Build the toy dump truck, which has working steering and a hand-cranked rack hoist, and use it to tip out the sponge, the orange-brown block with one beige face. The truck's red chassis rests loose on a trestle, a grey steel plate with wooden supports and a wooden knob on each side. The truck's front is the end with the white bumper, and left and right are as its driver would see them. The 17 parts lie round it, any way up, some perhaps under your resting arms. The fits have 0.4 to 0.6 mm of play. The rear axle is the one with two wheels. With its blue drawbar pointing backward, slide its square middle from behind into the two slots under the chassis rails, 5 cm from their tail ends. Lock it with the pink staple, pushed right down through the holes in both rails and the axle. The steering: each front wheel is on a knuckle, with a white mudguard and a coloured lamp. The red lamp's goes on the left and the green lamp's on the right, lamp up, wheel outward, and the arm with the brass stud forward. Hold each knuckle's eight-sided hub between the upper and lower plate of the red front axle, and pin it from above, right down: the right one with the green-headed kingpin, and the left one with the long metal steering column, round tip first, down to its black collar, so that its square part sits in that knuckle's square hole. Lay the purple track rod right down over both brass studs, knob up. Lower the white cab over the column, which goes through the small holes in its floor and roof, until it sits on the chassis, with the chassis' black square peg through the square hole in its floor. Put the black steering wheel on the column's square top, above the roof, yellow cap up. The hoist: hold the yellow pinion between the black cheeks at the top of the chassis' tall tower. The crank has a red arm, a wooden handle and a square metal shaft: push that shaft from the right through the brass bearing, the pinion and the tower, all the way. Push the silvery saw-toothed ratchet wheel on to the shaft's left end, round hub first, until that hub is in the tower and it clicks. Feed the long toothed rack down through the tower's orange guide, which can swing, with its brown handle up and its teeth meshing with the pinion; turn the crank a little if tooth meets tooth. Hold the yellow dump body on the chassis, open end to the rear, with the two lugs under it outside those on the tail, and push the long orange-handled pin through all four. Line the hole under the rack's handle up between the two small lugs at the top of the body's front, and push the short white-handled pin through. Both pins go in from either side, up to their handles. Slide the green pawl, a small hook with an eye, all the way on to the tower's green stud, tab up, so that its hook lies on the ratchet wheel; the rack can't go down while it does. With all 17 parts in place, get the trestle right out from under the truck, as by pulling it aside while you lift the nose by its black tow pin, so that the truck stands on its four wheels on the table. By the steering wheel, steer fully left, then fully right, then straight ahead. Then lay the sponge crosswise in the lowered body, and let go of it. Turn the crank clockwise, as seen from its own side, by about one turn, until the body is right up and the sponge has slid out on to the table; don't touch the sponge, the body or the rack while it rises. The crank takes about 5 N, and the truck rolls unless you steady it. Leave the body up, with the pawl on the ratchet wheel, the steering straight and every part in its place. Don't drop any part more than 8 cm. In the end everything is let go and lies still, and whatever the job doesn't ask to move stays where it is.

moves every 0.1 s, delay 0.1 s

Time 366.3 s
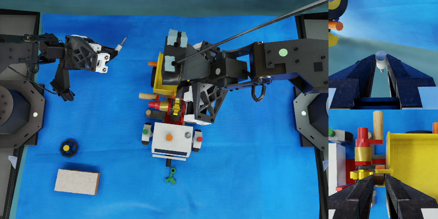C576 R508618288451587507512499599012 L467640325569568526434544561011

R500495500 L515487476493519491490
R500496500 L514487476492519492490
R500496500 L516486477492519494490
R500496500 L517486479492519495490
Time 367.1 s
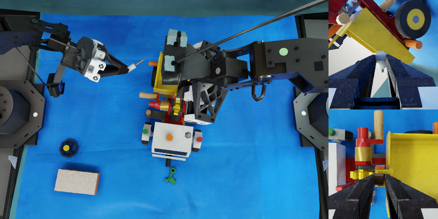C576 R508617288452587507511499599012 L477631308579557478474565572011

R499498500 L514488483494521503490
L513489483494521504490
L513489483495521505490
L513489483496521505490
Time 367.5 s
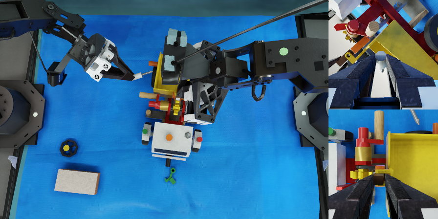C576 R508617288452587507511499599012 L482628302568557455489569571011

L513489481498522506490
L512490483499520506490
L509492488499514504490
L509494491500511503490
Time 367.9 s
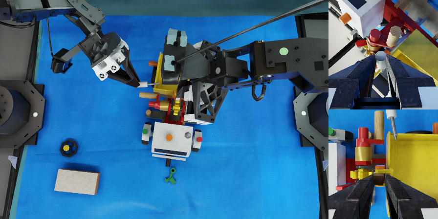C576 R508617288452587507511499599012 L485625297552561440501570571011

L509495492500509503490
L510494491500509502490
L510494492500508502490
L508496495500505501490
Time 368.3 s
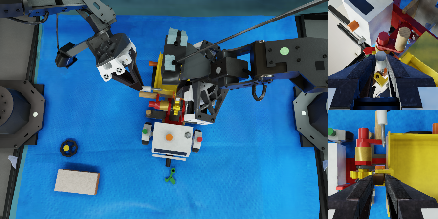C576 R508617288452587507511499599012 L487623294542563435506570571011

L509497496
L511497497
L510497497
L508497496
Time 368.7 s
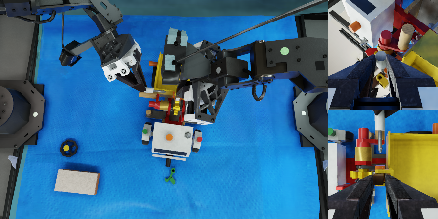C576 R508617288452587507511499599012 L489623294540564434507570571011

L506498497
L505498498
L505497498
L505497499
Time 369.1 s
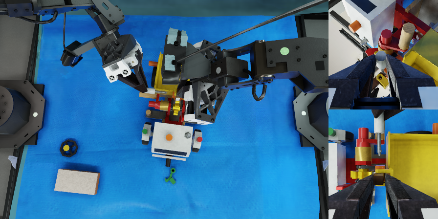C576 R508617288452587507511499599012 L490623293540564434507570572011

L504498498
L502498499
L501499499
L500499499
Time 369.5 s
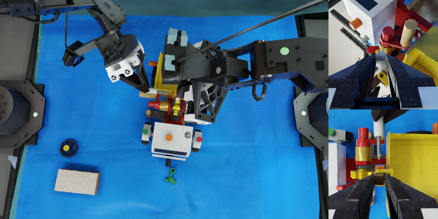C576 R508617288452587507511499599012 L491623293540563434508570571011

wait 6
L502500500
L505500500500501500490
L506500499
L506500500500501501490
L504500500
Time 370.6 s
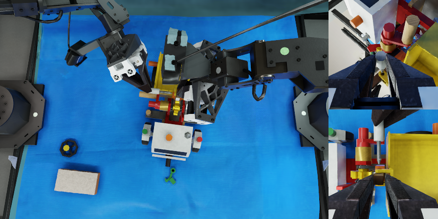C576 R508617288452587507511499599012 L493622293539563433508570571011

L502501500
hold
hold
hold
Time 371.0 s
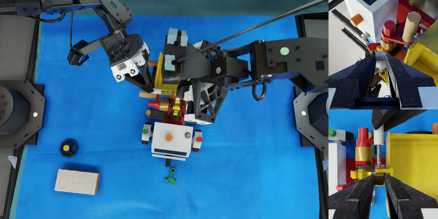C576 R508617288452587507511499599012 L494622293539563433508570571011

L502501500
L503501499
L504500499
L505501500
L505501500
L505502500
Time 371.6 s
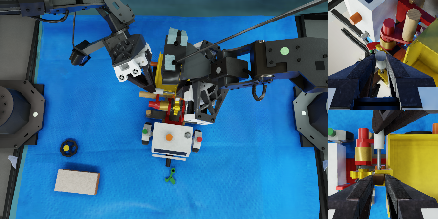C576 R508617288452587507511499599012 L495622293539563433508570571011

L506501499
L508502498
L506502499
L507501498
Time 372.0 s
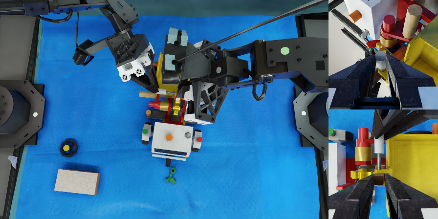C576 R508617288452587507512499599012 L496622293538563433509570571011

L500500500
L500500500500500500490
hold
hold
hold
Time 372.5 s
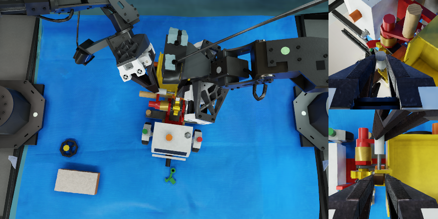C576 R508617288452587507512499599012 L497622293538563432509570571011

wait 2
L500501499
L500501498
L502501498
L503499498
L504500497
L504500497
L504500497
L505500497
L505501497
L506501497
L506501498
L506501500
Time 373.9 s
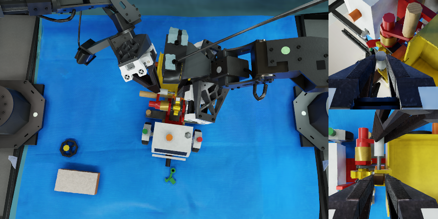C576 R509617288452587507512499599012 L497622293537563432509570571011

L505501500
L504501500
L504500498
L503500498
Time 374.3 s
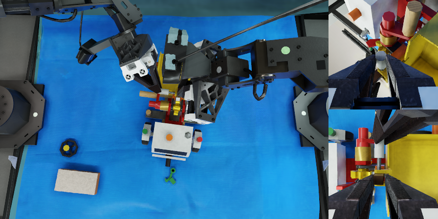C576 R509617288452587507512499599012 L498622293537563432509570571011

L505500497
L508500497
L510501497500500500490
L509501498
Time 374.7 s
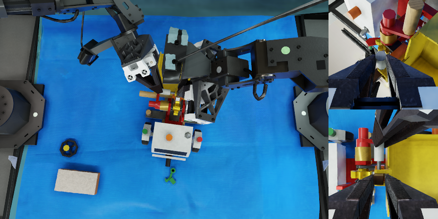C576 R508616288452587507512499599012 L499622292537563432509570571011

L508500497
L508501498500501501490
L506500498
L503501498
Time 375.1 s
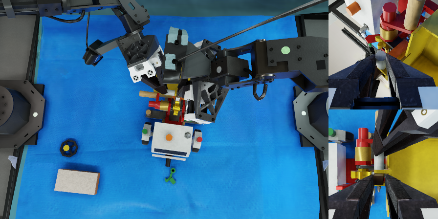C576 R508616288452587507512499599012 L501622292536563432509571570011

L503500498
L503501498
L503501498
L503500498
L503501498
L503501498
L503500498
L502501499
L501500500
R500501500500500500514
R499500500500500500512
R500501500500500500509
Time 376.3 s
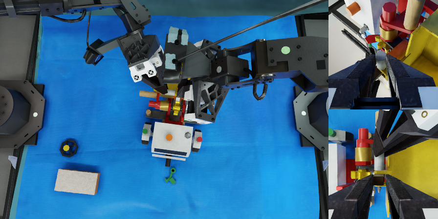C576 R508616288451587507512499599018 L502622292536564432509571570011

hold
hold
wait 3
R506490499
R512479498
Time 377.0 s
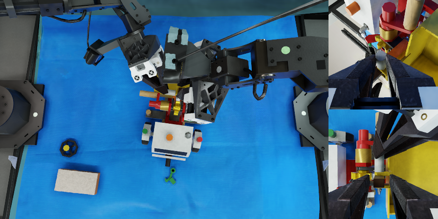C576 R508616288451587507512499599022 L502622292536564432509570570011

R511466492499501503500
R507457487497503507500
R504455483496503508500
R501464473493506507500
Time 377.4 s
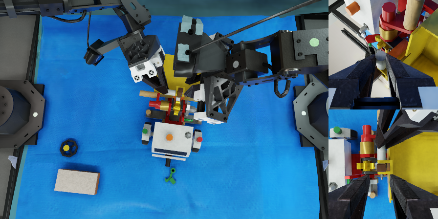C576 R512607286450586506514501599022 L502622292536564432509570570011

R498472465491509505500
R497479464491508504500
R497494464492508500507
R497507464492510496507
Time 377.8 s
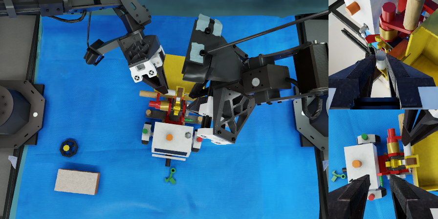C576 R512598276446584503525512596024 L502622292536564432509570570011

R496514467493509494500
R496518466494508494513
R496522467495510493512
R496522466495510493507
